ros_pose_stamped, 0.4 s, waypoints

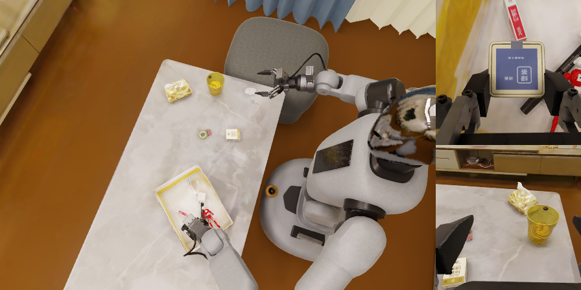R 381 -352 264, 95 14 -28, 14 -99 -1, 98. L 477 297 70, 42 -16 -89, -44 -90 -4, 46. Camera 361 324 1360, 8 -30 -95, -96 -29 1
right_pose: {position: {x: 0.3805, y: -0.3522, z: 0.2638}, orientation: {x: -0.797, y: -0.055, z: -0.599, w: 0.046}}
right_gripper: {position: 0.0984}
left_pose: {position: {x: 0.4774, y: 0.2966, z: 0.0697}, orientation: {x: 0.947, y: -0.223, z: 0.228, w: 0.031}}
left_gripper: {position: 0.0465}

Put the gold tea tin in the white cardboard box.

right_pose: {position: {x: 0.3805, y: -0.3521, z: 0.2638}, orientation: {x: -0.797, y: -0.056, z: -0.599, w: 0.046}}
left_pose: {position: {x: 0.4787, y: 0.3022, z: 0.0510}, orientation: {x: 0.951, y: -0.217, z: 0.221, w: 0.024}}
left_gripper: {position: 0.0001}
